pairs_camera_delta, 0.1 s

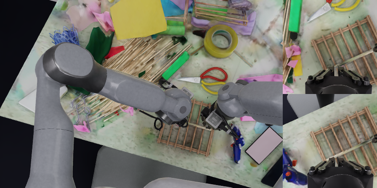R 236 119 1291, -9 35 93, -77 -62 16, 10. L 123 87 1298, 11 16 98, 77 61 -18, 11. Camera 1331, 0 -25 -97

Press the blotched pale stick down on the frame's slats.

R: position x=+0 y=+0 z=+0 | L: position x=+0 y=+3 z=-1 rotation rx=+0.8 ry=-0.7 rz=+0.2 grip=-1
